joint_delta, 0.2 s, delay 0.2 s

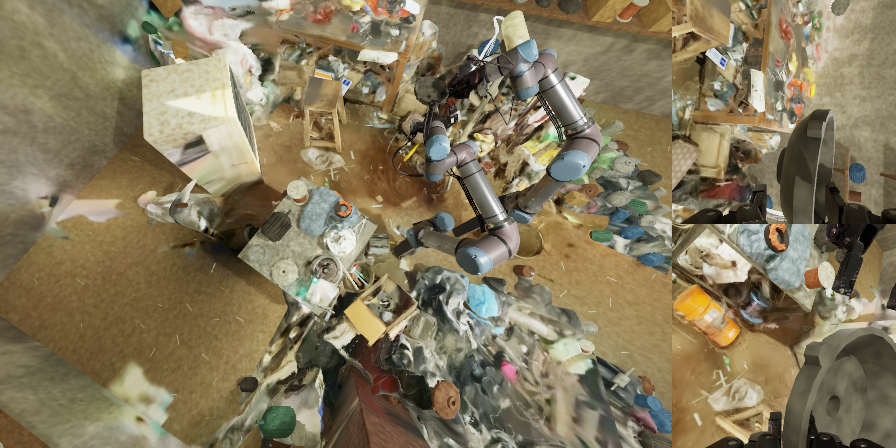R joints 120 -74 51 -104 -69 66, 494 253 591, 30 59 -75, 35 66 66, 18. L joints 99 -118 107 -142 -123 105, 429 366 611, 83 -42 -38, 35 -16 92, 46. Camera -179 987 1449, 27 -9 -96, -30 -95 0

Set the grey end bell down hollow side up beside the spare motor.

R500500500500500500482 L403580251910653553500
